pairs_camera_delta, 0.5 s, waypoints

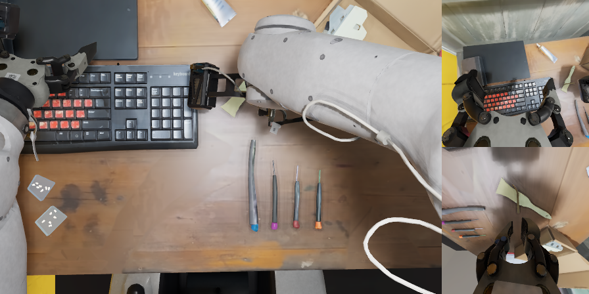R 74 -95 801, 0 2 100, 9 -100 1, 16. L -239 -153 655, 15 -77 62, 99 17 -4, 121. Camera 858, -1 -1 -100

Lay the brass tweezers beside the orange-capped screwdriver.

R: position x=-2 y=-3 z=+1 rotation rx=+0.1 ry=+0.2 rz=-1.7 grip=-1
